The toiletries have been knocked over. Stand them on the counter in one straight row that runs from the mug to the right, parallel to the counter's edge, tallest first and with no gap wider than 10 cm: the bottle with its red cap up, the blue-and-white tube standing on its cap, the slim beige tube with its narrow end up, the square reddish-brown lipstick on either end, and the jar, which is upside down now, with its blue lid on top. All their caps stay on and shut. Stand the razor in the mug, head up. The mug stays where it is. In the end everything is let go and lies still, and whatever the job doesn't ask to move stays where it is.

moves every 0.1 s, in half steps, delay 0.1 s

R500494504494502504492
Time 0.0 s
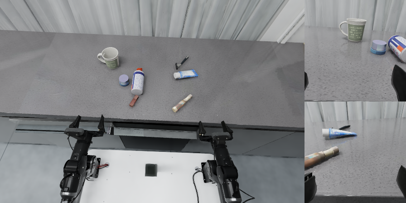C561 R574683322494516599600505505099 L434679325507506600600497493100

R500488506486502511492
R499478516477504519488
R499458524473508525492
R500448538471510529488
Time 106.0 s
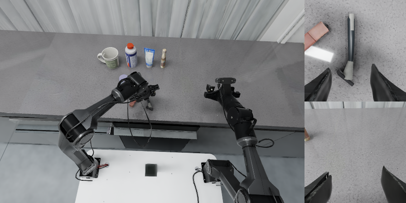C561 R576656355496551586600502503059 L497678352513595529591477534044

R517526485478508507500 L488498495
R512528491478508507500 L492500498
R508530498480506509500 L492500498
R506530500480506509500 L492498498
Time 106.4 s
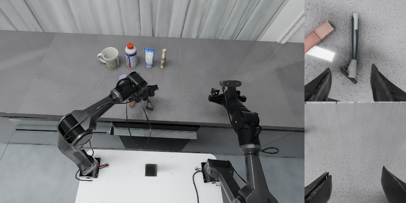C561 R579654348501554584600500499059 L496678351512595529591478534044

R504532504480506509500 L492498498
R504532506480506509500 L492498498
R501534512482504509500 L494498498
R499532512482502509500 L494498498
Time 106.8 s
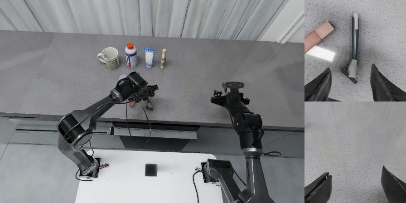C561 R581653345505556583600498496059 L496678351511595529591479534044

R499532512482502509500 L494498498
R499532512482502511500 L496498500
R497534516484502511500 L496498500
R495536520484502511500 L496498500
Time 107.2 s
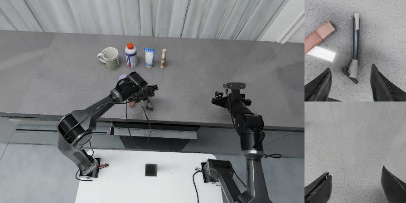C561 R582652343506557582600497495059 L496678351511595529592479534044

R493538524484500511500 L496498500
R493538524484500511500 L496500500
R493538524484500511500
R491538524484500511500
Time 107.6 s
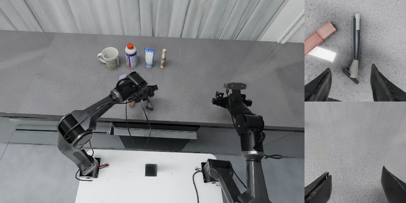C561 R582652343507557582600497494059 L495678351510595529592480534044

R491538524484500511500
R491538524484500511500
R491538524484498511500
R491540524484498511500
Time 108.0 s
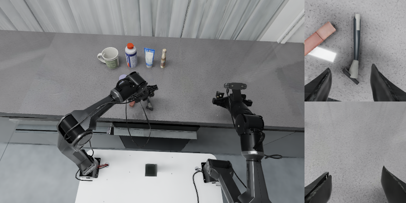C561 R583652343507557582600497493059 L495678351510595529592480534044

R489540525484498511500
R491538524484498511500
R491538524484498511500
R491540524484498511500
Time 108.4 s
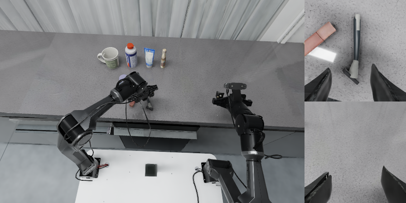C561 R582652343507557582600497494059 L495678351510595529592480534044

R491540524485500513500
R491538524485500513500
R491540524485500513500
R491540524485500513500
R491540524485500513500
R491540524485500513500
R491540526485500513500
R491540526485500513500
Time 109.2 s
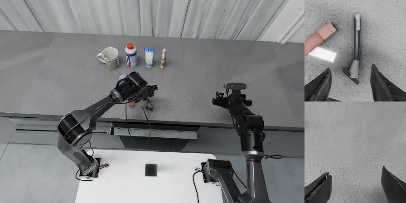C561 R582652343507557582600497494059 L495678351510595529592480534044

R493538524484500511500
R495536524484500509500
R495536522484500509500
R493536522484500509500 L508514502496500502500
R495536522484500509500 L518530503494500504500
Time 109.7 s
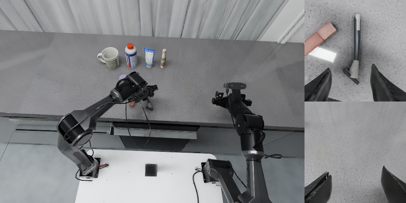C561 R582652343506557582600498494059 L495678351510595529592480534044

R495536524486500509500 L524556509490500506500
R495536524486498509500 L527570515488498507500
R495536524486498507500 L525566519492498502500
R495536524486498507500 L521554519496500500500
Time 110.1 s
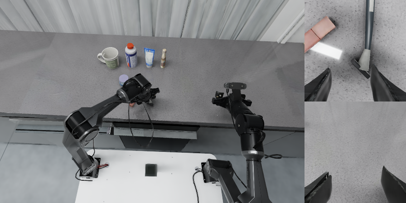C561 R582652343506557582600499494059 L497687351505597523592487536044

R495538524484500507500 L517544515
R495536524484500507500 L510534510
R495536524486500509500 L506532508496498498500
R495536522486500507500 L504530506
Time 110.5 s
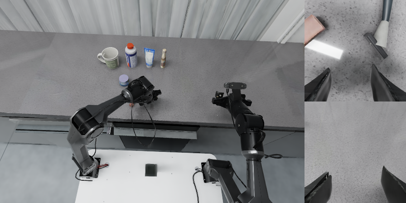C561 R582652343506557582600499493059 L499693353505597523593487535044

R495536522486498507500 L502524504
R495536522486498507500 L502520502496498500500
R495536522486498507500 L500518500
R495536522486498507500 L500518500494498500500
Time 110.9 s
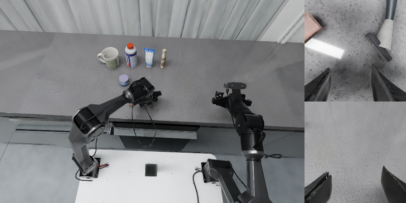C561 R582652343506557582600499494059 L499696353504598522593488535044

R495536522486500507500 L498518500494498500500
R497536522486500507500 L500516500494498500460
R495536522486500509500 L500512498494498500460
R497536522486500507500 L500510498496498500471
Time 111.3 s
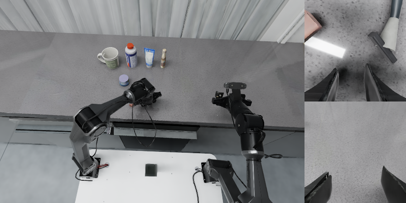C561 R582652343506557582600499494059 L499698353503598520593490535020

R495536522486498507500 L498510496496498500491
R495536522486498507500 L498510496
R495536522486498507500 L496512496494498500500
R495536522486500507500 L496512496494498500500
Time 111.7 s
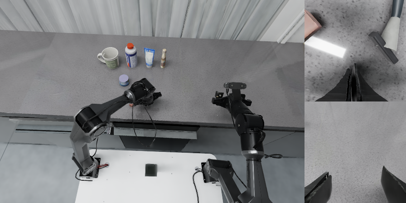C561 R582652343506557582600499494059 L499698353503598520593490535000

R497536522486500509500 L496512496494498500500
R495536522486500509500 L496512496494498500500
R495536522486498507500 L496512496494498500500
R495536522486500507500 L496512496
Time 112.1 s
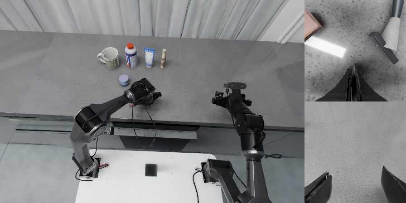C561 R582652343506557582600499494059 L499698353503598520593490536000

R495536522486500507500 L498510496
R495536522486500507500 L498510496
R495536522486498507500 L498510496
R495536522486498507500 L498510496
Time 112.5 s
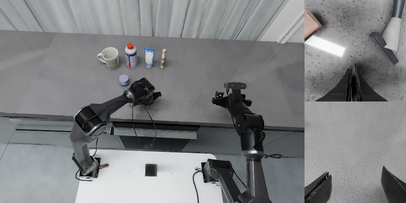C561 R582652343506557582600499493059 L499698353503598519593490536000

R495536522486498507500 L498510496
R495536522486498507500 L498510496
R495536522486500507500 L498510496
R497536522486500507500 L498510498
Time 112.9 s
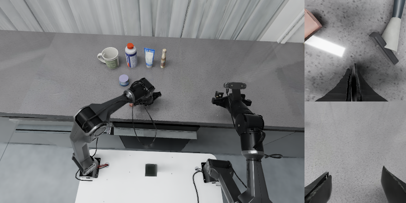C561 R582652343506557582600499494059 L499698353503598519593490536000

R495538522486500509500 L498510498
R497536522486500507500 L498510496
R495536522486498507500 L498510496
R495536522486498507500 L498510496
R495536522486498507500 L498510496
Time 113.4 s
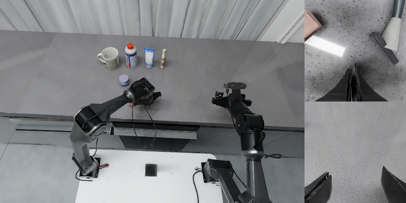C561 R582652343506557582600499494059 L499698353503598519593490537000

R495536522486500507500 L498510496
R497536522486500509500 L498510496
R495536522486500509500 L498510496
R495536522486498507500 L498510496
